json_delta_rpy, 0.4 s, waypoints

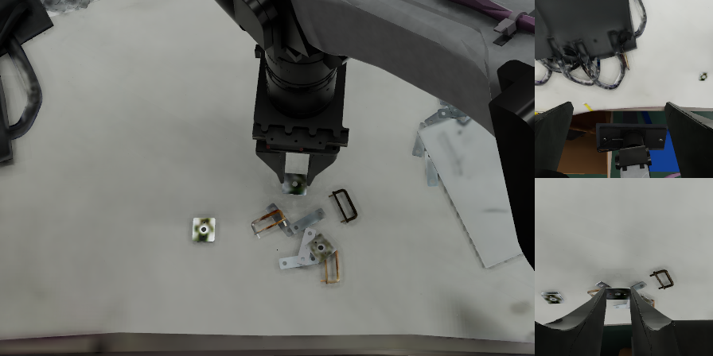R 257 -17 36, -1 -1 -100, -10 -100 1, 22. L 270 305 306, 44 0 -90, 2 -100 1, 87. Camera 0 -2 703, 35 2 -94, 0 -100 -2

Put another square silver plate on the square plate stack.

{"right": {"position": {"x": -21.4, "y": 54.4, "z": 16.4}, "rotation": {"roll": 0.3, "pitch": -1.3, "yaw": 42.0}, "grip": 0.00}, "left": {"position": {"x": 0.1, "y": 0.0, "z": 0.1}}}
